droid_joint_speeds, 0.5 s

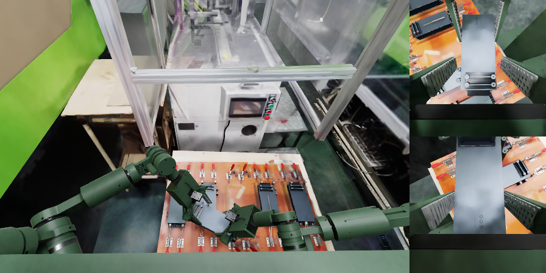R joints 138 -71 -16 99 25 -48 -140, 367 -65 153, 21 43 -88, 89 -45 0, 81. L joints -115 -100 146 -68 -42 77 65, 400 0 189, -23 -46 -86, -89 45 0, 83. Torso joints 295. Base. Camera 113 4 984, 66 -1 -75, -1 -100 0

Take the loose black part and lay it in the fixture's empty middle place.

[-0.04, -0.03, 0.03, -0.07, -0.07, 0.00, 0.11, 0.53, 0.00, 0.01, 0.00, -0.02, 0.00, 0.01, 0.00, 0.00, 0.000, 0.000, 0.000, 0.000]
